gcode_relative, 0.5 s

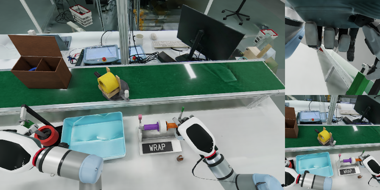R 421 -182 164, 52 50 -69, 76 9 64, 23, tips 28 93 188, 29 132 192, 32 113 125, 3 132 142, -23 143 118. L 335 467 268, 78 38 -50, -41 91 4, 44, tips -21 88 197, -25 145 202, -19 114 125, -3 124 104, 16 127 84. Camera 154 25 818, 56 -4 -83, 1 -100 6

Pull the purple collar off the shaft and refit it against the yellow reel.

T1 G91 G1 X-20.2 Y135.4 Z28.8 A0.0 B0.0 C0.0 S0.0
T2 G91 G1 X0.0 Y0.0 Z0.0 A0.0 B0.0 C0.0 S47.7
